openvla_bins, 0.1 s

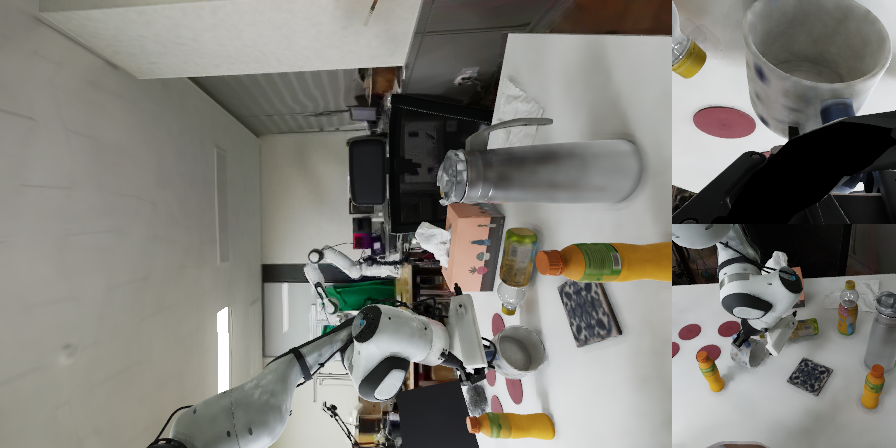R 337 300 735, 83 34 43, -4 82 -58, 34. Camera 386, -100 2 7

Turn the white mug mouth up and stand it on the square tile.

128 128 128 128 128 128 102
